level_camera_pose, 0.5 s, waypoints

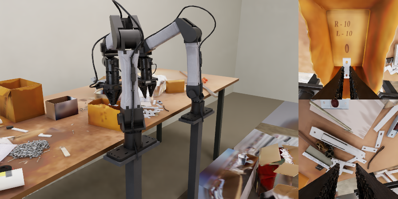R -6 375 1326, 6 100 -2, 86 -4 51, 32. L -158 350 1117, -1 100 -1, 50 2 87, 12. Camera 454, 0 29 96, 100 0 0
R498594581506600498586496551032 L460587529499600499550502587012

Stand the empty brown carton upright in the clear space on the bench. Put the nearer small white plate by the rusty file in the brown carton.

R509597598501600500591499541033 L461603530500600498549502587007
